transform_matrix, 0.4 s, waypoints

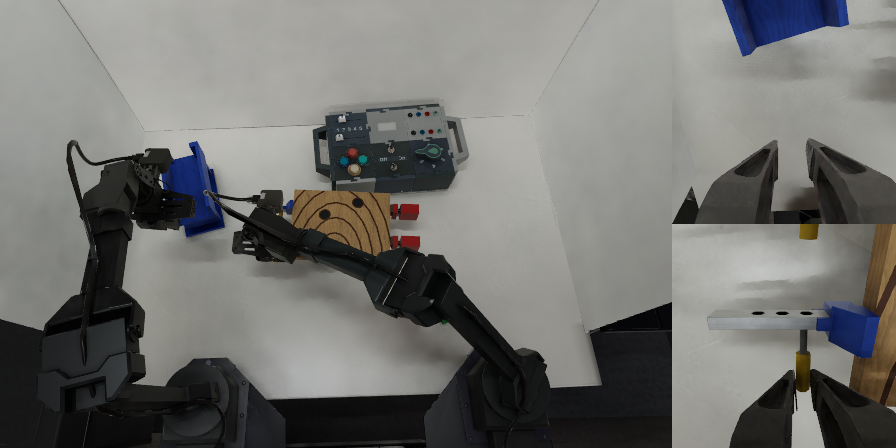R 293 164 101, 2 0 -100, -6 -100 0, 9. L 329 363 216, 0 0 -100, -8 -100 0, 18. Camera -20 32 1017, 39 -1 -92, -4 -100 -1
right matrix: 0.998 -0.063 0.022 0.293 -0.063 -0.998 -0.002 0.164 0.022 0.001 -1.000 0.101; gripper: 0.009
left matrix: 0.997 -0.077 0.001 0.329 -0.077 -0.997 0.000 0.363 0.001 0.000 -1.000 0.216; gripper: 0.018

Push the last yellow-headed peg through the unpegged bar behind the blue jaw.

right matrix: 0.998 -0.058 0.020 0.288 -0.058 -0.998 -0.003 0.164 0.020 0.002 -1.000 0.100; gripper: 0.000
left matrix: 0.997 -0.083 -0.001 0.328 -0.083 -0.997 0.001 0.363 -0.001 -0.001 -1.000 0.216
